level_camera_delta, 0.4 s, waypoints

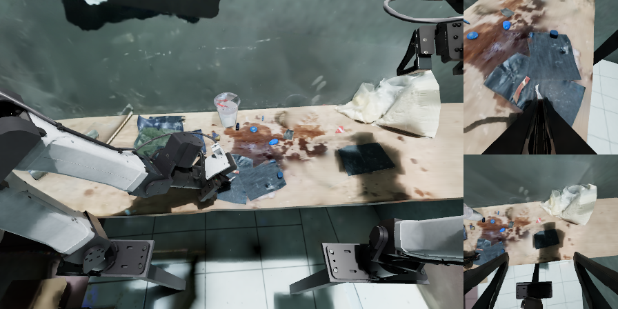R 358 239 356, 2 87 49, 100 0 -4, 98. L -34 539 293, 68 69 25, 35 -1 -94, 10. Camera 559, -3 81 58, 100 3 0

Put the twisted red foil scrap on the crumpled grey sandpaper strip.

R500500500 L500498500500500500531
